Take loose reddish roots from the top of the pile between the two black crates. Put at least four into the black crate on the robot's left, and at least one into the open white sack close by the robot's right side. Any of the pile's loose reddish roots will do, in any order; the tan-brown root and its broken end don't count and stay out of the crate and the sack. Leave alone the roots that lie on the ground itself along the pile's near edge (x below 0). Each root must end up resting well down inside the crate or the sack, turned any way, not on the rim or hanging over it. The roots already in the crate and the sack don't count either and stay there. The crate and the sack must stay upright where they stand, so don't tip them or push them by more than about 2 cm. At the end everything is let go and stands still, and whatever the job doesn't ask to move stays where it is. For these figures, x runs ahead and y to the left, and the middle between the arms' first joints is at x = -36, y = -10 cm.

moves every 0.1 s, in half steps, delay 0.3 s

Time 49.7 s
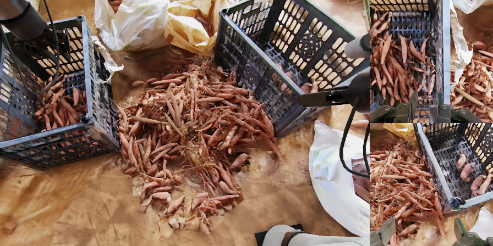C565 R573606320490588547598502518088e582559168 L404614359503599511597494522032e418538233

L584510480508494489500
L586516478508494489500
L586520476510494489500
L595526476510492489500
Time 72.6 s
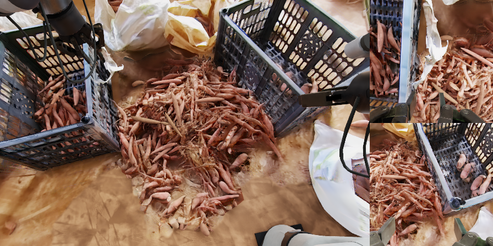C565 R573606320490588547598502518088e582559168 L426618364508600504594491532037e421542242

L573522442501502492500
L573526442501502492500
L580534439501502492500
L563526443499502494500
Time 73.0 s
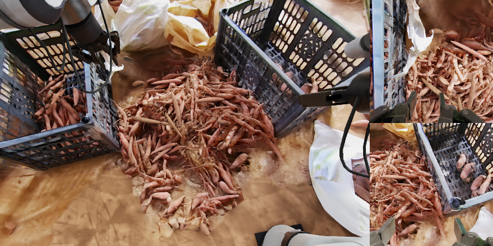C565 R573606320490588547598502518088e582559168 L436622361511599505595488529037e423540239

L563530443499502494500
L563534445501502494500
L571540444501502492500
L557530446501500494500
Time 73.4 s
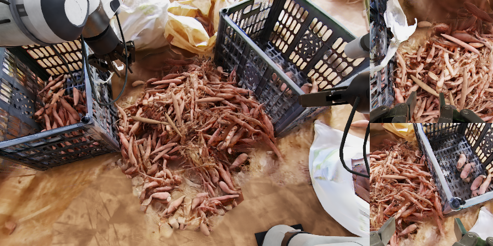C565 R573606320490588547598502518088e582559168 L447628358513599505595486527037e425539237

L559534444499500494500
L561536444501500494500
L567542443501502494500
L554532447
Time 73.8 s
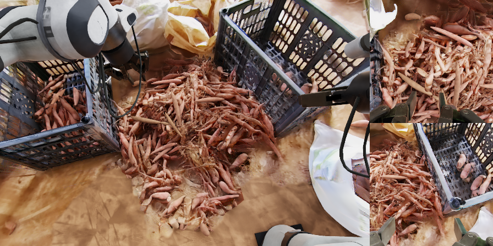C565 R573606320490588547598502518088e582559168 L456636356516599506596483524037e427539237

L556536448499500494500
L558538452499500494500
L566548451499500494500
L553540457
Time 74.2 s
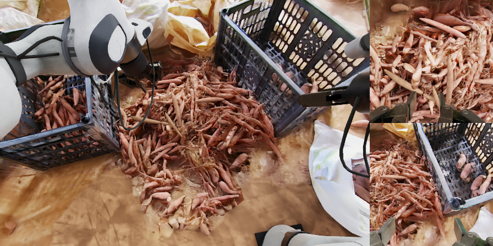C565 R573606320490588547598502518088e582559168 L465642352518598506596481522037e428539237

L554550462499500494500
L551558467
L549564469
L543558468497500495500
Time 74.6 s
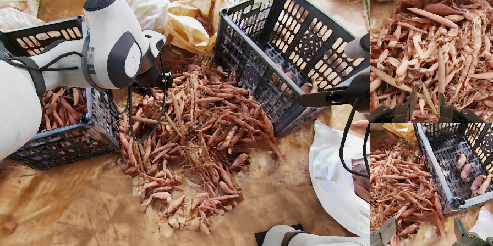C565 R573606320490588547598502518088e582559168 L473649349519598507596480520037e430540238

L532552472
L522544477
L515536480
L511532479
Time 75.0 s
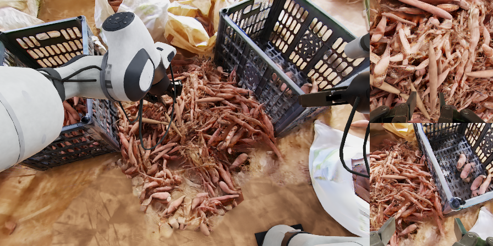C565 R573606320490588547598502518088e582559168 L480658347521598507596478518037e431541241

L509526479
L505522479
L505518481
L503518480
